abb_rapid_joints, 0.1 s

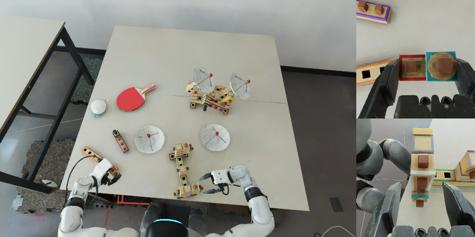R joints -69 -75 88 15 66 -26 80, 230 -122 144, -25 83 -50, 96 29 0, 51. L joints -40 95 -72 15 -74 -1 -43, 278 289 74, 53 -46 -72, -63 -78 4, 63. Camera 65 -12 1050, 47 2 -88, 6 -100 1
T_ROB_R: MoveAbsJ [-68.9,-74.8,87.9,14.6,65.8,-26.1,79.9], vmax, fine, tool0;
T_ROB_R: g_MoveTo 50.6;
T_ROB_L: MoveAbsJ [-40.5,95.2,-71.9,14.7,-73.7,-0.7,-43.2], vmax, fine, tool0;
T_ROB_L: g_MoveTo 63.2;

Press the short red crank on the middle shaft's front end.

T_ROB_R: g_MoveTo 51.9;
T_ROB_L: MoveAbsJ [-44.8,92.4,-70.7,10.3,-67.9,1.8,-42.9], vmax, fine, tool0;
T_ROB_L: g_MoveTo 22.9;
